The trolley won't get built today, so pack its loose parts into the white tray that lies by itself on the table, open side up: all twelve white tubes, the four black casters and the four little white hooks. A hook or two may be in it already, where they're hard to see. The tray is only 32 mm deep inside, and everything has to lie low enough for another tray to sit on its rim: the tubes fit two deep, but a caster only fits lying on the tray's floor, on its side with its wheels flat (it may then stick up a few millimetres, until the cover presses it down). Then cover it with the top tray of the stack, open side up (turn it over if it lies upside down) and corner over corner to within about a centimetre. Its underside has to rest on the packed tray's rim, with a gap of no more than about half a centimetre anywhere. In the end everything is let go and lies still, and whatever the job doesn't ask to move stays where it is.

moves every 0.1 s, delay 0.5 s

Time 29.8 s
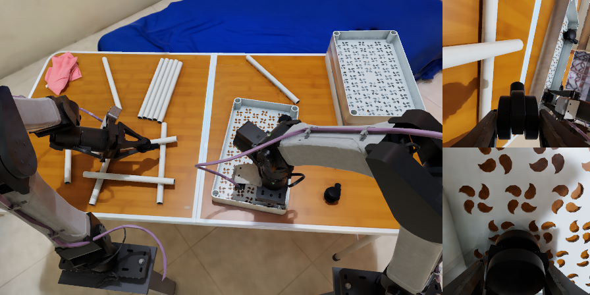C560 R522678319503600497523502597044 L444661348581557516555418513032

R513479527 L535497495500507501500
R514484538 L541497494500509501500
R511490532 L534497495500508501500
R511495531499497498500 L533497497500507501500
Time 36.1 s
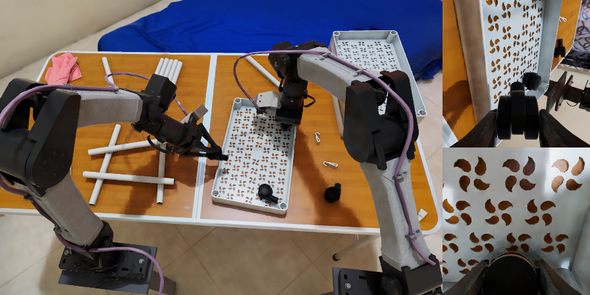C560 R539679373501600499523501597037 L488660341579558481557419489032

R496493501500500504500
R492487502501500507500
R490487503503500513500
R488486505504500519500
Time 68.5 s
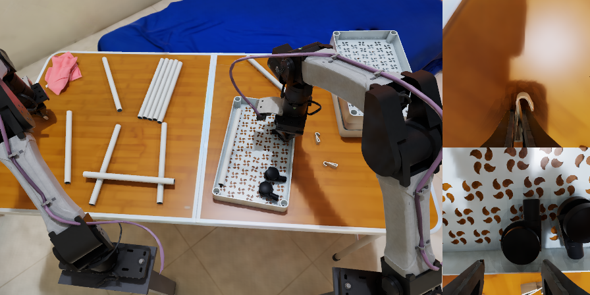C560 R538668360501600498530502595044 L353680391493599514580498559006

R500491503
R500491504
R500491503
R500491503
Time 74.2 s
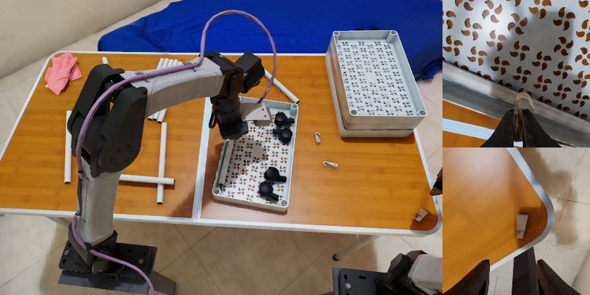C560 R613658305499600503573503431036 L505666354511599502516500401006

R498504495498502501500 L523486487498512499495
R499503497 L517486488498509499495
R500502498 L515486489498508499495
L514486489498507499495
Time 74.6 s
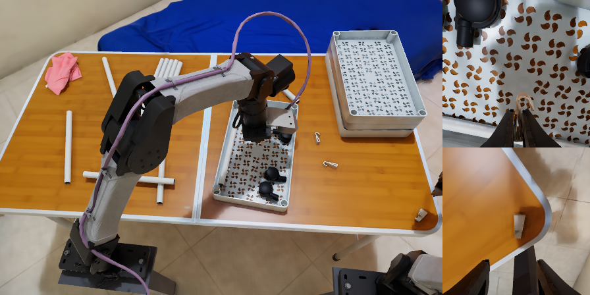C560 R613658305499600503572503431036 L519665351512599500497501400006

L513486490498506499495
L512486489498506499495
L511486489498505499495
L511486489498505499495
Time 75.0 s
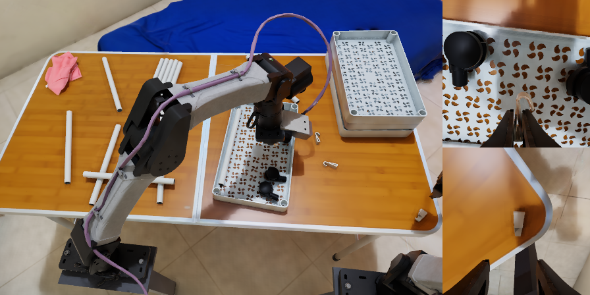C560 R612659304498600502571503429036 L525665349511599499488500401006

L510486490498505498495
L507487490498504498495
L504487491498503498495
L504487492
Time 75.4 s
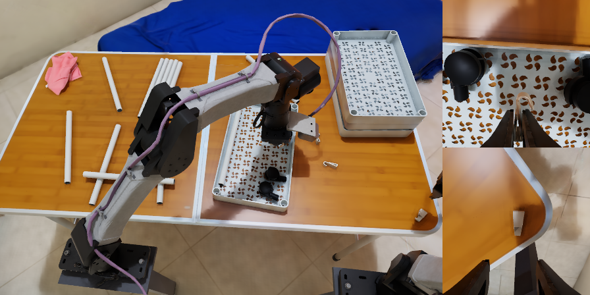C560 R612659304498600502571503429036 L529665349511599498483500401006

L504487492
L504487493
L504487494
L504489496
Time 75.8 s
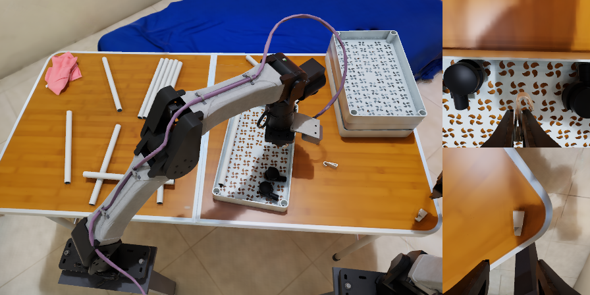C560 R612659304498600502571503429036 L530665348510599497480499402006

L502492498
L500495499
L499497500
L500497501
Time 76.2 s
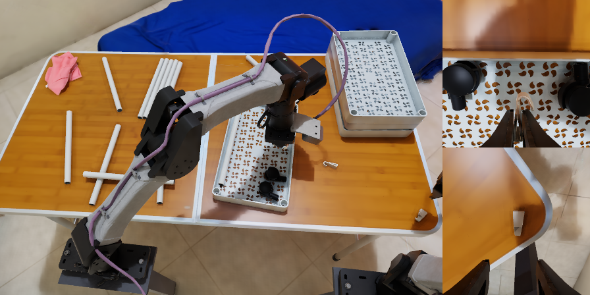C560 R612659304498600502571503429036 L531664347511599496479498402006

L500497501
L500497501
L500497501
L500497501
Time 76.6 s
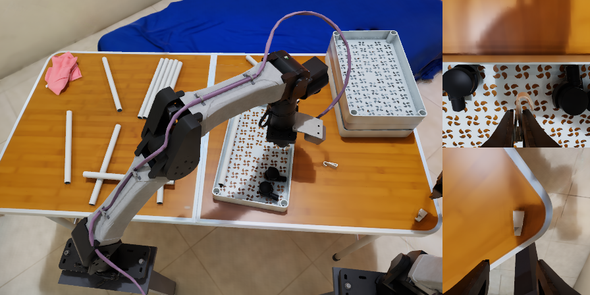C560 R612659304498600501571502429036 L531663346512599495479498402006

L500497501
L500497501
L500497501
L500497501
R500511499 L499501492
R500523499500501500500 L498504483
R500536499500502500500 L498517483
R502541502 L504529489
R505534506503503498500 L507531498502499497495
R508527509504502497500 L506533503502499498495
R509523511505502496500 L507531504503499497495
R507522510505501496500 L507529504502499498495
R505522508504501497500 L504530504
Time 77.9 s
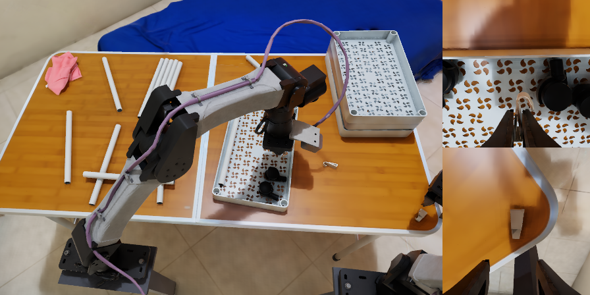C560 R610669301495600498570502429036 L529666340510599494477496403006

R506513508503501497500 L503523504
R506505508503501498500 L501522502
R505503507502501498500 L498521500499498502516
R505503507503500498500 L498519500499498502516
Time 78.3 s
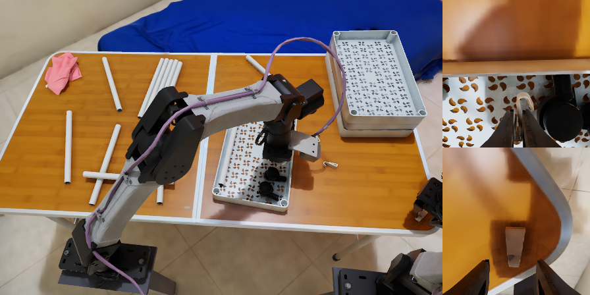C560 R610677301495600498570502428036 L529673339511599495476497403006

R505503507503500498500 L497519500499498503512
R505503507502500498500 L496519499499499503500
R505503507502500498500 L496517499499499503500
R505503507502500498500 L496515499499499503500
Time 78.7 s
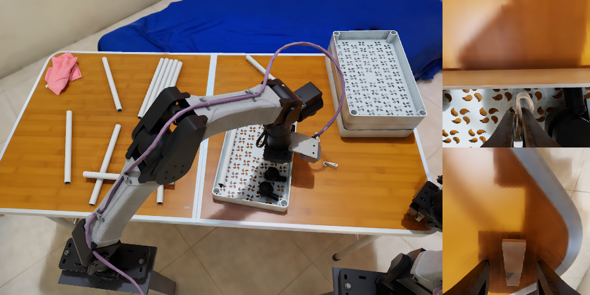C560 R610680301496600499569502428036 L531675341514599496476500403008

R505503507503500498485 L497509500
R505503507502500498485 L499503501
R504503508503500499491
R502503508504500500500
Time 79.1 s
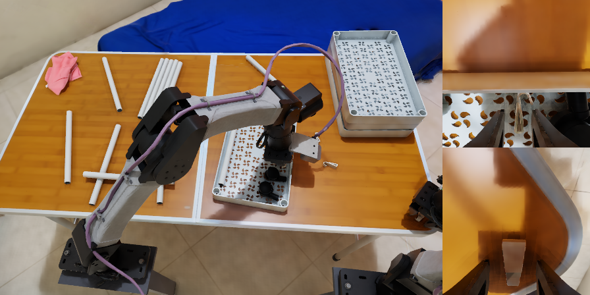C560 R610680301496600499569502428036 L531676341514599496477500403021

R502503509504500500500
R501503509504500500500
R501503509504500500491 L500487501
R501503509504500500491 L500474501
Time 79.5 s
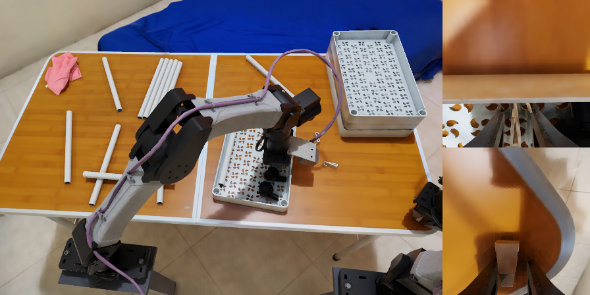C560 R611681300497600497569500427022 L530679340512599495478498403021

R501503508503500500491 L495460501
R500503508503500500495 L491448500
R500502507503500501500 L487443498
R500502507503500501500 L476446498501500499500
R501502506503501501500 L466453500502499498500
R500502507503500501500 L455464499
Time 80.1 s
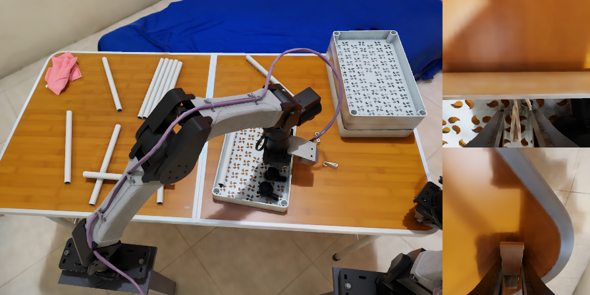C560 R612681301498600498569500427012 L530677340511599496478498402021

R500502507503500501500 L464476499
R500493507503500501500 L469480501503501498500
R500484507503500501500 L471481501504502497500
R500475507503500501500 L462481499504501498500
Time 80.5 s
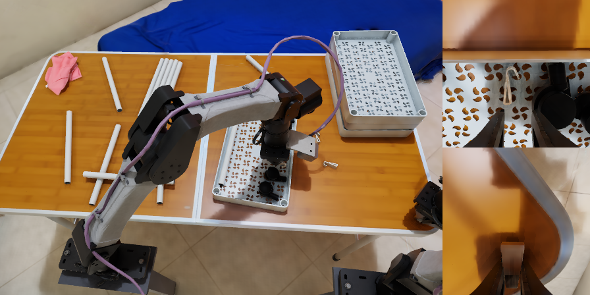C560 R612681301498600498569500427012 L525668339510599495479497402021

R502475507503500500500 L471479502504501497500
R499466506503498499500 L472478503505501496500
R494461505501496500500 L470481501504501497500
R491453505500494500500 L460483498503501498500
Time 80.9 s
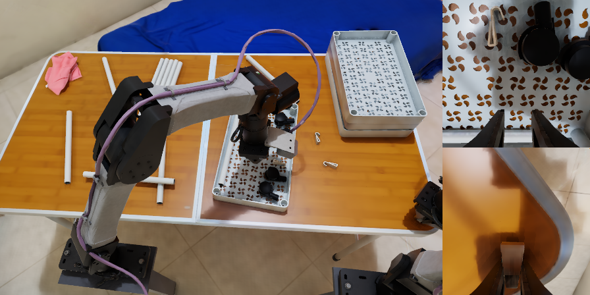C560 R612680301497600498569500427012 L511666337506600493481495402021

R492462504500494500500 L470483501503501498500
R486474504499491501500 L470483501504502497500
R480484504498487501500 L468484500504502498500
R476486509499483501500 L458485497503502499500
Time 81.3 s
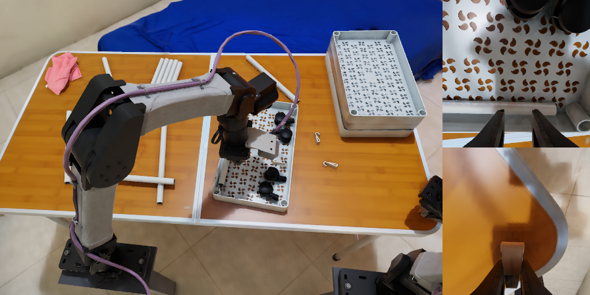C560 R612675303498600501569502427012 L501664337505600495483496402021

R484486509501486499500 L469484500503502498500
R486486511502487499500 L469485500503502498520
R485487513502486499500 L467487497503503499520
R482487516502483499500 L457488495502502500511
